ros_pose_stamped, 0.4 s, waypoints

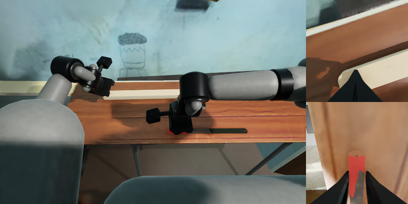R 376 -21 22, 12 3 -99, 99 -1 12, 23. L 544 254 66, 57 -13 -81, -30 -95 -5, 0. Base. Camera 63 62 486, 70 0 -71, 0 -100 -1
right_pose: {position: {x: 0.3759, y: -0.0212, z: 0.0223}, orientation: {x: 0.709, y: 0.703, z: 0.053, w: 0.030}}
right_gripper: {position: 0.0228}
left_pose: {position: {x: 0.5443, y: 0.2537, z: 0.0655}, orientation: {x: 0.939, y: -0.153, z: 0.306, w: 0.022}}
left_gripper: {position: 0.0000}
base: {forward: 0.0000, left: 0.0000, turn_left: 0.000}

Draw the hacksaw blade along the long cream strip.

right_pose: {position: {x: 0.3761, y: -0.0211, z: 0.0224}, orientation: {x: 0.709, y: 0.703, z: 0.053, w: 0.030}}
right_gripper: {position: 0.0090}
left_pose: {position: {x: 0.5422, y: 0.2536, z: 0.0616}, orientation: {x: 0.942, y: -0.152, z: 0.300, w: 0.025}}
base: {forward: -0.0002, left: 0.0000, turn_left: 0.000}
